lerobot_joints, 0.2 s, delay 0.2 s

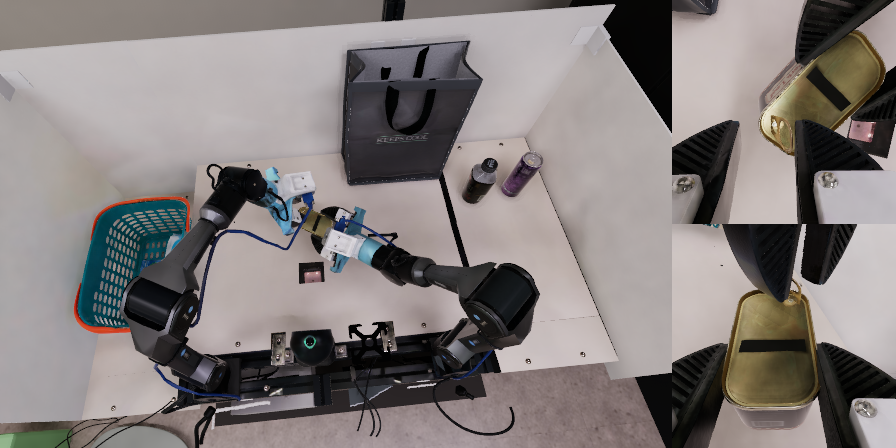R joints 38 88 -30 -10 -31 -26, 314 -3 139, 66 66 -37, 74 -45 51, 53. L joints -27 97 -84 -14 60 59, 350 51 169, 23 -37 -90, -97 -19 -17, 34. Camera -108 -13 958, 46 -3 -89, -9 -100 -1
{"right_j1.pos": 37.6, "right_j2.pos": 87.5, "right_j3.pos": -30.1, "right_j4.pos": -10.3, "right_j5.pos": -31.5, "right_j6.pos": -26.4, "right_grip.pos": 56, "left_j1.pos": -27.1, "left_j2.pos": 96.9, "left_j3.pos": -84.0, "left_j4.pos": -14.4, "left_j5.pos": 59.6, "left_j6.pos": 58.5, "left_grip.pos": 36}

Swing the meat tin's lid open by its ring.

{"right_j1.pos": 37.6, "right_j2.pos": 87.5, "right_j3.pos": -30.1, "right_j4.pos": -10.3, "right_j5.pos": -31.4, "right_j6.pos": -26.4, "right_grip.pos": 12, "left_j1.pos": -28.1, "left_j2.pos": 95.6, "left_j3.pos": -81.1, "left_j4.pos": -13.8, "left_j5.pos": 56.0, "left_j6.pos": 57.4, "left_grip.pos": 23}
